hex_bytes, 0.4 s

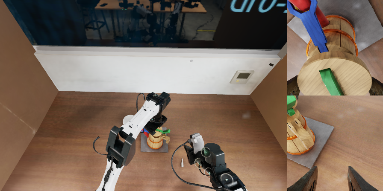R 235 722 298, -29 56 77, 94 0 34, 33. L 76 734 394, 8 100 -5, 66 -1 75, 73. Camera 889, 1 75 66, 100 -1 0

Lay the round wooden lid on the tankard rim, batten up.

800800800800800800A377D87DB841800800800532
